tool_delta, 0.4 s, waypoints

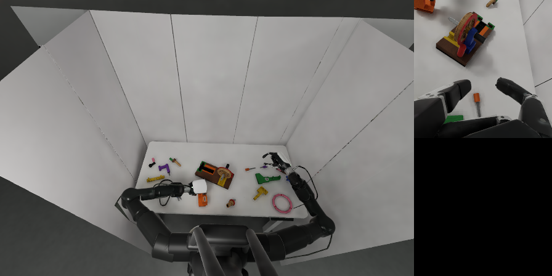R 389 959 609, -79 58 19, -3 -35 94, 29, tips -8 124 177, -6 176 177, -9 119 109, -35 125 113, -59 129 105. L -31 1134 452, -1 99 12, 99 0 10, 46, tips 9 115 182, 9 184 180, 12 121 112, 39 124 115, 64 129 106. Camera 1200, 1 77 64, 100 -1 0

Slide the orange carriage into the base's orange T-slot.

R500500500500500500499t500500500i500499500m500500500r500500500 L498500513501501500506t500501500i500499500
